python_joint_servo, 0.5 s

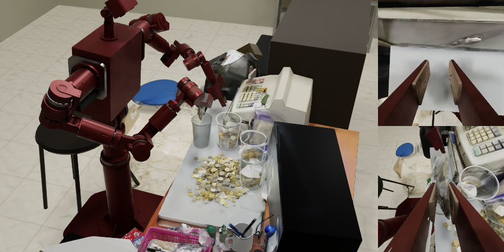R joints 158 -110 -119 -68 50 94 -32, 350 142 231, 2 68 -73, 100 -3 -1, 12. L joints 63 45 -44 -119 -24 86 -57, 371 473 57, 42 9 -90, 10 -99 -5, 24. Camera 880 -1475 1280, -28 78 -56, 94 34 0
right.servo_j([2.766, -1.928, -2.075, -1.184, 0.872, 1.646, -0.560])
right.gripper.move(0.012)
left.servo_j([1.094, 0.791, -0.773, -2.072, -0.412, 1.504, -0.995])
left.gripper.move(0.024)

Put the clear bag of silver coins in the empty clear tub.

right.servo_j([2.727, -1.958, -2.223, -0.976, 0.801, 1.553, -0.655])
right.gripper.move(0.000)
left.gripper.move(0.025)
